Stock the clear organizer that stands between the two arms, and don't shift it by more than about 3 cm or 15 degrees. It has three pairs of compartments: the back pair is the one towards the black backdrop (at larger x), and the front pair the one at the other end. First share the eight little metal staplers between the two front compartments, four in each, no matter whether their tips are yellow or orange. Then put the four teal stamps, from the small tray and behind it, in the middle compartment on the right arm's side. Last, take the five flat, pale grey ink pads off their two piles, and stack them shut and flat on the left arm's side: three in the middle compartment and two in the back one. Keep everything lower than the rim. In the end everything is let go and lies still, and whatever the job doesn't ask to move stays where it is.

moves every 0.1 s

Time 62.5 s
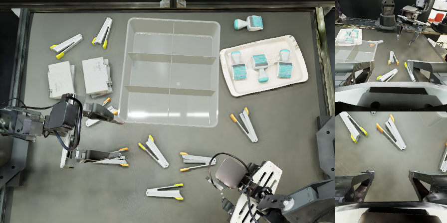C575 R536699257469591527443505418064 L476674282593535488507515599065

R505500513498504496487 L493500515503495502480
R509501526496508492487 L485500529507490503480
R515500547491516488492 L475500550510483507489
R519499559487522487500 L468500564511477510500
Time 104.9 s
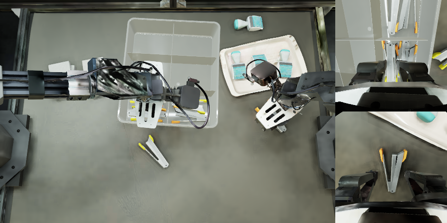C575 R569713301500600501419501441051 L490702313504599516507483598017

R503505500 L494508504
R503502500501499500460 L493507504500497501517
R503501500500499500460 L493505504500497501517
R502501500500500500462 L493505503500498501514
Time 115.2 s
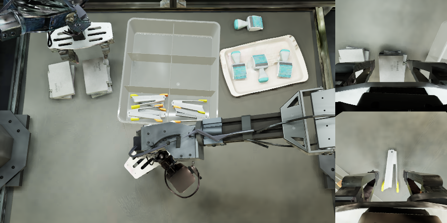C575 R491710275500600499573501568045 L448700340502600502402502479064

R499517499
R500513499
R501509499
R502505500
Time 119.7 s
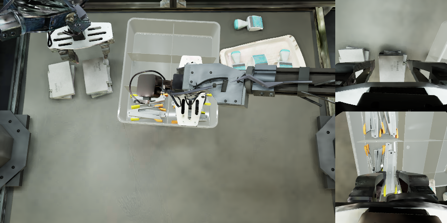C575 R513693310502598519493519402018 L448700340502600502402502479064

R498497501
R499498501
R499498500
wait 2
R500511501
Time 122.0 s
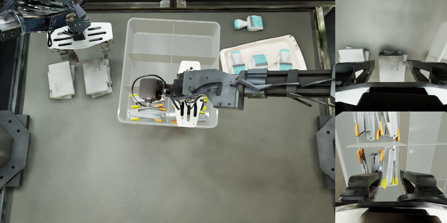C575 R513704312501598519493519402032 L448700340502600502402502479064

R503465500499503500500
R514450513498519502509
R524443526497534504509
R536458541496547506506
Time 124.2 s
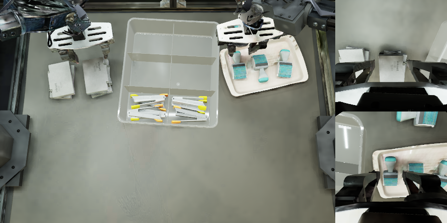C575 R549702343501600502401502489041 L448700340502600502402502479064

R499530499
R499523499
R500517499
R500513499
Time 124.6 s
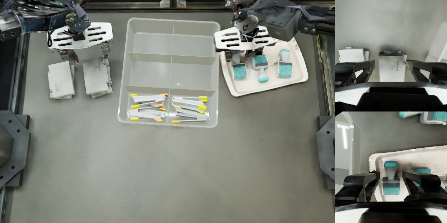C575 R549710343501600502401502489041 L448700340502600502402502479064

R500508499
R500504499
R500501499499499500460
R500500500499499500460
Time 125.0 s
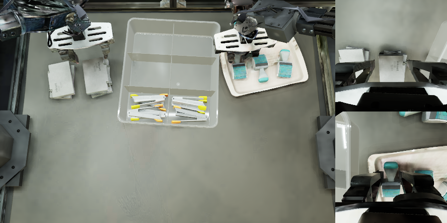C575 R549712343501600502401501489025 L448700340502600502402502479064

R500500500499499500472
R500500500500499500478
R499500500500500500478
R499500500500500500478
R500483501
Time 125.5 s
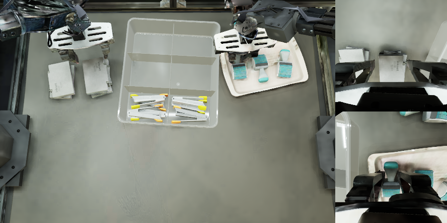C575 R549712342502600501401502488022 L448700340502600502402502479064

R500465500
R494440501
R486422501502501503490
R459441493502505504490
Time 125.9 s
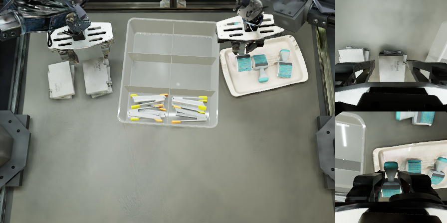C575 R548695342503600500400503491022 L448700340502600502402502479064

R435465485502508505490
R421485479501508505490
R421493479501508504490
R437497484501507504490
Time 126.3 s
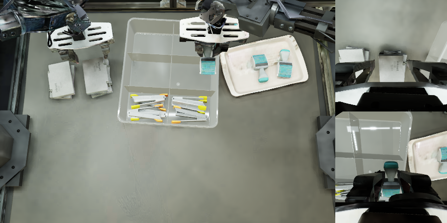C575 R524690336499600500400499503022 L448700340502600502402502479064

R452498488501505503490
R470501493501503503490
R482503497501502502490
R489501499
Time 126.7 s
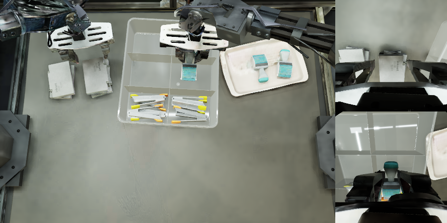C575 R515693334498600500400498507022 L448700340502600502402502479064

R492497499
R493494499502499502490
R494493498502499502490
R494493498
R494493498
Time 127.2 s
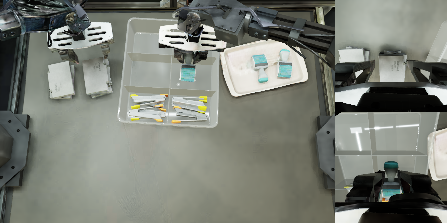C575 R514693334498600501400498507022 L448700340502600502402502479064

R495493499
R497494500
R498495500
R499496501
R499497500
R500497501
R500497500
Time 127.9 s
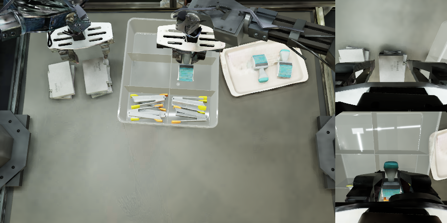C575 R513692334497600501400497506022 L448700340502600502402502479064

R500498500
hold
hold
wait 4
R500520500
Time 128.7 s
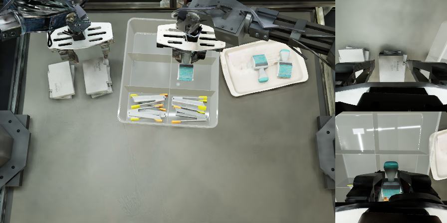C575 R513692334496600502400496506022 L448700340502600502402502479064

R499539500
R500549499
R502552498
R503541498
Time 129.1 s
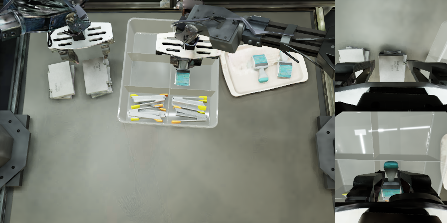C575 R511703335494600503400494506022 L448700340502600502402502479064

R504533498
R504523497
R505517497498500498490
R505513497
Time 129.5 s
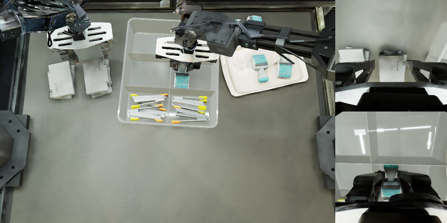C575 R511707335494600503400494506022 L448700340502600502402502479064

R506512498498500497490
R505511498498500497514
R505511498498500497509
R504508499499500498507
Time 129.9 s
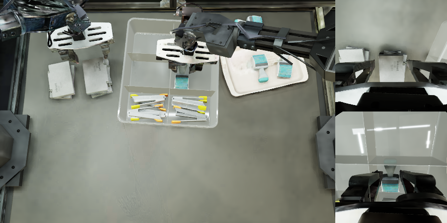C575 R512709334495600502400495507031 L448700340502600502402502479064

R503505500
R503504500
R502502501
R503484501
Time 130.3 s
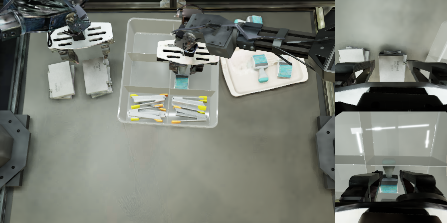C575 R513710334497600501400497506031 L448700340502600502402502479064

R504465501
R522447504
R536435509502501502500
R559453513501503501511
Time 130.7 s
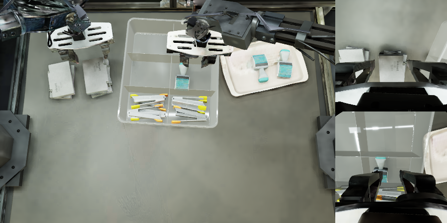C575 R522696334498600501400498506033 L448700340502600502402502479064

R574474514501503500511
R580490515501503500507
R580494513501503500500
R580496512
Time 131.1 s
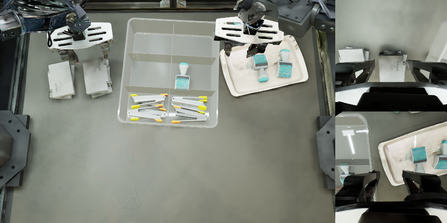C575 R550692338499600501400499508041 L448700340502600502402502479064

R581497512500502499500
R578500511500503498500
R575502510500503498500
R552510507
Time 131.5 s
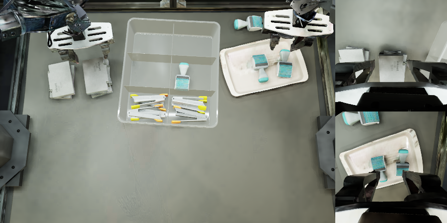C575 R577693342501600501401501510041 L448700340502600502402502479064

R533516505
R514518502
R506516501
R502511500
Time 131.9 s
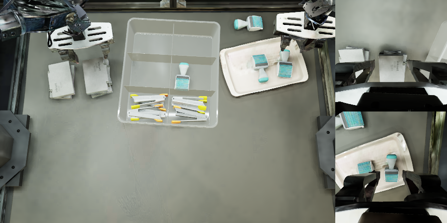C575 R582697343501600502401501511041 L448700340502600502402502479064

R501507500
R501505500
R501504500
R502504499
R502503499
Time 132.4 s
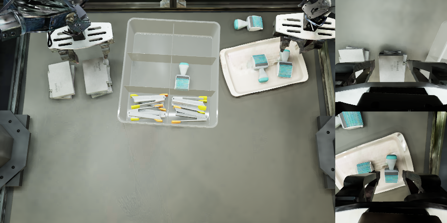C575 R582698342501600501401501511041 L448700340502600502402502479064

R501502500
R501502500
hold
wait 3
R500514500
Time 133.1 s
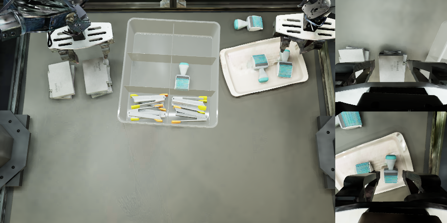C575 R583699342501600501401501511041 L448700340502600502402502479064

R499527501
R499530501
R500526501
R500520500
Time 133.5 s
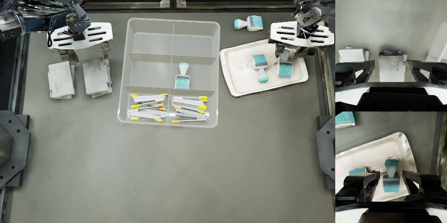C575 R582709343501600501401501511041 L448700340502600502402502479064

R500516500
R500509500
R500503500
R500501499500500500460
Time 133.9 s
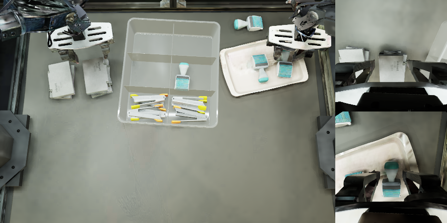C575 R582712343501600501401501511034 L448700340502600502402502479064

R500501499500500500460
R500500500500500500472
R500500499500500500477
R500500499500500500477
R500500499500500500477
R500483499
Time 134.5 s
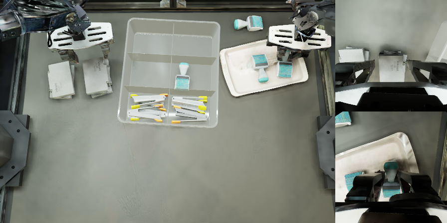C575 R583711343502600501401502511023 L448700340502600502402502479064

R499465499
R482447498
R463436499502500501490
R438452493502498500490
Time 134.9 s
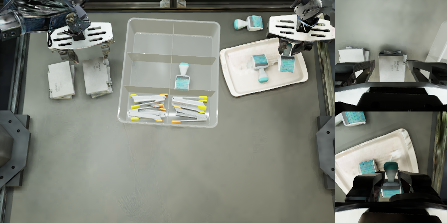C575 R577697341503600499401503512023 L448700340502600502402502479064

R422471489502497500490
R415487487502496499490
R414492487502496499490
R417494487501496499490
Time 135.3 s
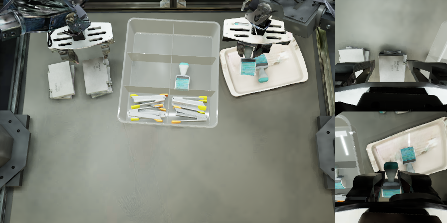C575 R549693337506600500401506510022 L448700340502600502402502479064

R419493488501497500490
R433493490
R447492492502498501490
R463493495
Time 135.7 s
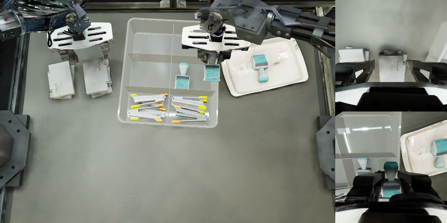C575 R529693334507600500401507507022 L448700340502600502402502479064

R473492497
R483492498
R489490499
R492491498
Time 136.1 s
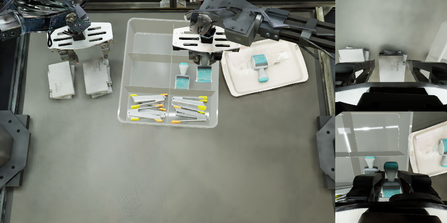C575 R525694334508600500401508507022 L448700340502600502402502479064

R493491499
R493491499
R493491499
R495493499
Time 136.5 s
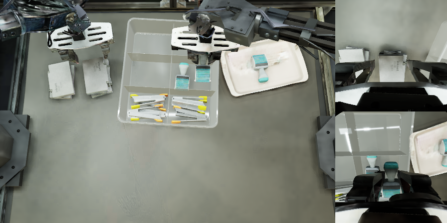C575 R524693333507600501400507507022 L448700340502600502402502479064

R497494499
R498495500
R499496500
R499496501
R500497500
R500497501
R499498500
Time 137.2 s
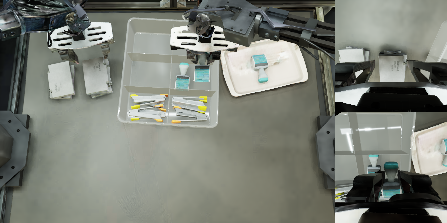C575 R523692333506600501400506507022 L448700340502600502402502479064

hold
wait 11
R501519500
R501539499
R503549498
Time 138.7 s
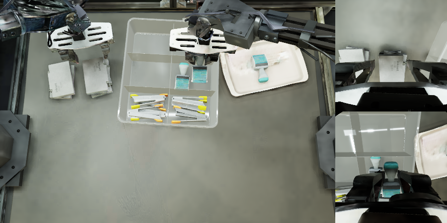C575 R522696334503600503400503507022 L448700340502600502402502479064

R506552497498500496490
R507542498498500496490
R507534498498500496490
R507524498498500497490
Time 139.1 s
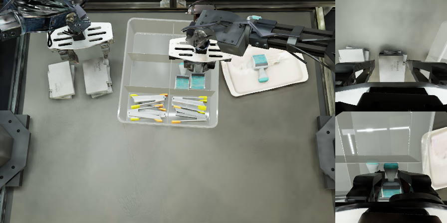C575 R522706334504600502400504507022 L448700340502600502402502479064

R507517498498500497490
R508514499498500497490
R508513498498500497490
R508513498498501497514
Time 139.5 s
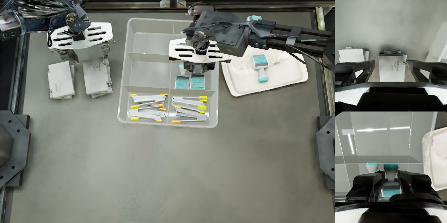C575 R522707333504600502400504507023 L448700340502600502402502479064

R508513498498501497509
R506510500499500497507
R504506500
R503503501
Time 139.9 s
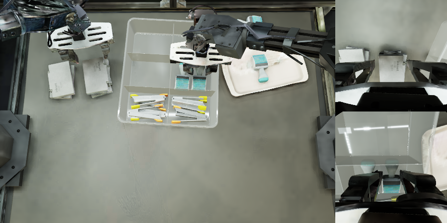C575 R523710333506600501400506506031 L448700340502600502402502479064

R502501501
R501486501
R500470501
R502449502
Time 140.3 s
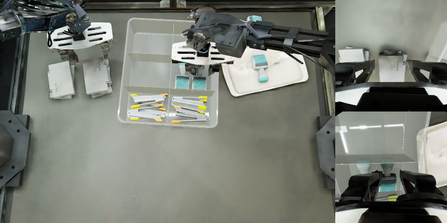C575 R525707332510600499401510506031 L448700340502600502402502479064

R503432504502499504500
R527448506502496505510
R549470508501493505510
R565487509500493505507
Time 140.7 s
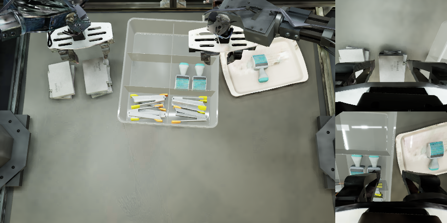C575 R537693334507600500400507499040 L448700340502600502402502479064

R569493508500493505500
R564495506501493504500
R557497504501494503500
R543499503501495502500
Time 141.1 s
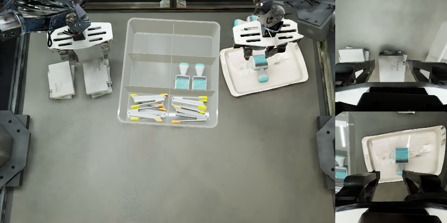C575 R559692336503600501400503491041 L448700340502600502402502479064

R531500502500496502500
R517504501500498502500
R509507500
R503505500
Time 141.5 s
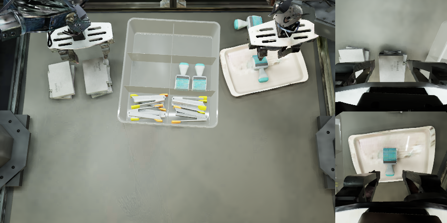C575 R566694336502600501401502488041 L448700340502600502402502479064

hold
hold
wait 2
R499511492
R499522484
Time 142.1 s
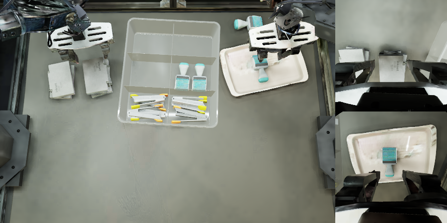C575 R567696335501600501401502489041 L448700340502600502402502479064

R499531485500499501500
R497536489
R498533493
R498527495
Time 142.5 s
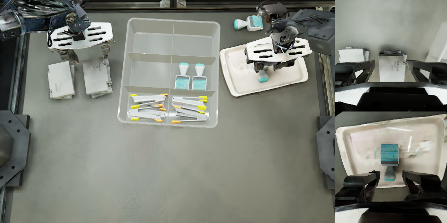C575 R566706333500600502401500488041 L448700340502600502402502479064

R498521495
R498517496
R499511496
R499507496
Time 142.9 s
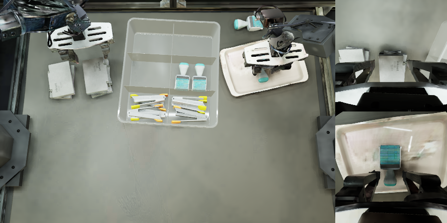C575 R566710333500600502401500488041 L448700340502600502402502479064

R499505496500499499460
R499505497499499498460
R499504496499499499472
R499503496499499499479
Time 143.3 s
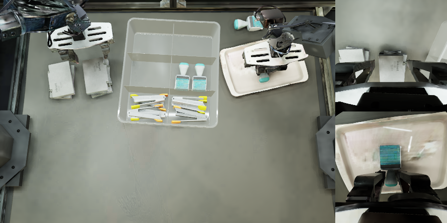C575 R566711333500600502401500488021 L448700340502600502402502479064

R499503497499499499479
R499503497499499499479
R499487497
R498471497
R484451497500501500490
R468438500502504503490
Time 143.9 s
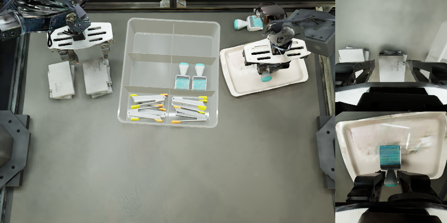C575 R564702331503600500401503489021 L448700340502600502402502479064

R446451497502505504490
R431469495502506504490
R423484493501506504490
R421491492501506504490
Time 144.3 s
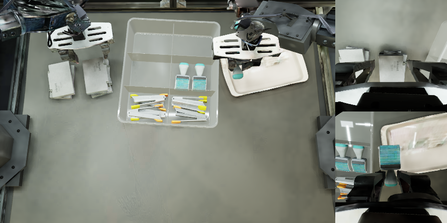C575 R542693328500600500400500497021 L448700340502600502402502479064

R424494493501507503490
R427494494501507503490
R442493496501505503490
R456492497501503503490
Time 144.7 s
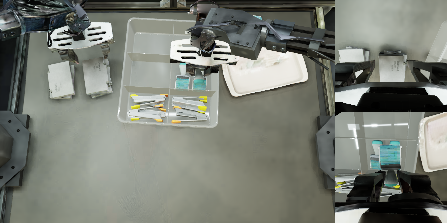C575 R519693325499600500400499504021 L448700340502600502402502479064

R470492500501503503490
R478491502501502503490
R486491503501501503490
R492490503501501503490
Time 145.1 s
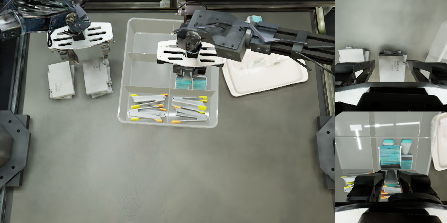C575 R514694325498600500400498506021 L448700340502600502402502479064

R495490502502501503490
R495490502
R496490502
R496490503
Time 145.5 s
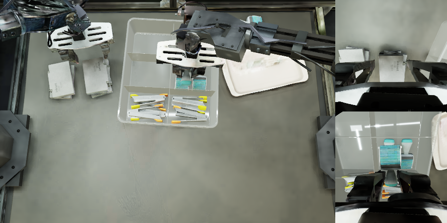C575 R513694325498600501400498507021 L448700340502600502402502479064

R496491503
R497491502
R498493501
R499494501
